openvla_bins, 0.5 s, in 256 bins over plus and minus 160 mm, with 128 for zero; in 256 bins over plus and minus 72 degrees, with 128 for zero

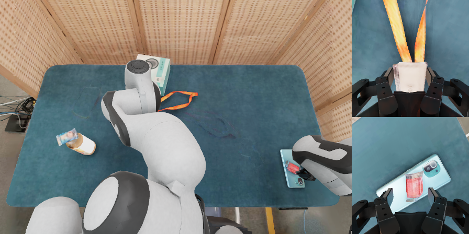R 517 200 776, 2 38 92, -52 79 -32, 59. L -178 -20 877, -19 42 89, 36 87 -34, 54. Camera 859, 1 -37 -93

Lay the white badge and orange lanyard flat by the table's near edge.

135 108 97 128 128 128 178 164 208 84 128 132 139 122
